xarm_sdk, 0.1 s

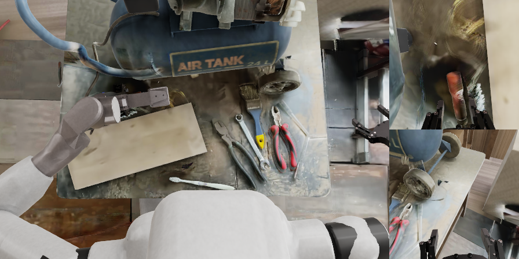R 263 -448 160, 77 31 -56, 37 -93 0, 70. L 401 183 54, 31 -10 -95, -95 -5 -31, 41. Camera 104 15 1100, 18 -2 -98, -10 -99 0
right.set_servo_cartesian([262.6, -448.1, 159.8, 179.9, -56.0, 21.9])
right.set_gripper_position(850)
left.set_servo_cartesian([400.8, 182.6, 54.2, -161.9, -6.2, -88.9])
left.set_gripper_position(495)

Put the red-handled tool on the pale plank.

left.set_servo_cartesian([403.7, 190.2, 49.3, -163.5, 0.7, -91.3])
left.set_gripper_position(574)
